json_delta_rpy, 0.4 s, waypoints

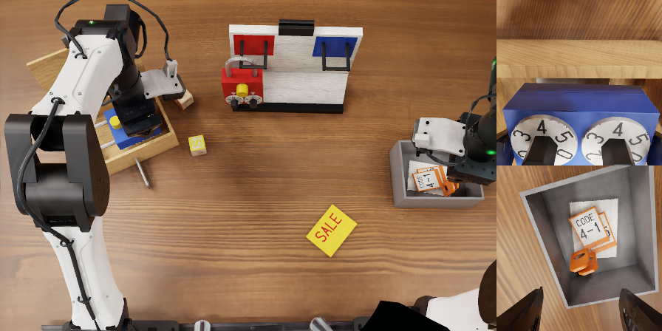R 275 -327 143, 0 0 -100, 96 -28 0, 49. L 415 238 65, -2 1 -100, -90 -43 1, 77. Camera 12 24 910, 33 0 -94, -2 -100 -1

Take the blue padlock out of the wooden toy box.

{"right": {"position": {"x": 0.2, "y": -0.2, "z": 0.0}, "rotation": {"roll": 0.0, "pitch": -0.1, "yaw": 0.0}, "grip": 0.55}, "left": {"position": {"x": -12.1, "y": -26.2, "z": 73.1}, "rotation": {"roll": -0.7, "pitch": -4.5, "yaw": 4.9}, "grip": 0.67}}
